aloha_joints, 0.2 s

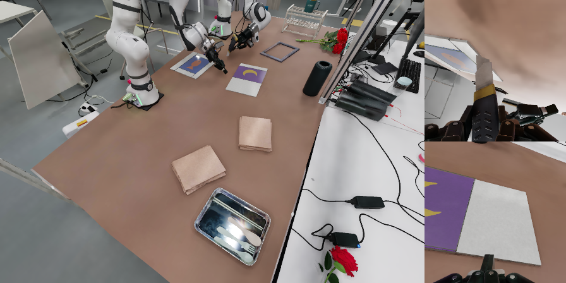R joints 80 25 -12 -132 -83 133 125, 336 -94 63, 81 -9 -59, 14 -93 33, 0. L joints -33 19 5 -143 -84 110 -39, 264 145 111, -41 -83 -39, 90 -30 -31, 33. Camera 819 -1102 767, -30 51 -80, 87 50 -1
[-0.584, 0.337, 0.093, -2.493, -1.459, 1.915, -0.684, 0.37, 1.393, 0.432, -0.205, -2.300, -1.450, 2.320, 2.190, 0.00]

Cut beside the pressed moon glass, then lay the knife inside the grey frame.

[-0.592, 0.341, 0.084, -2.461, -1.706, 2.077, -0.814, 0.00, 1.427, 0.641, -0.196, -2.066, -1.686, 2.253, 2.250, 0.00]
